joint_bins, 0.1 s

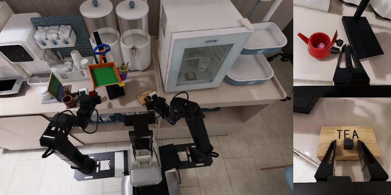R joints 41 122 -28 -74 -13 4, 360 -62 38, 83 44 -34, 47 -88 0, 36. L joints -13 95 -23 -49 6 -18, 376 261 110, 91 -9 -40, 1 -97 23, 0. Camera -162 -17 917, 51 -4 -86, -10 -100 -2

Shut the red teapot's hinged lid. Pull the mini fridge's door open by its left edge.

130 117 125 143 119 130 95 128 128 127 130 127 128 0
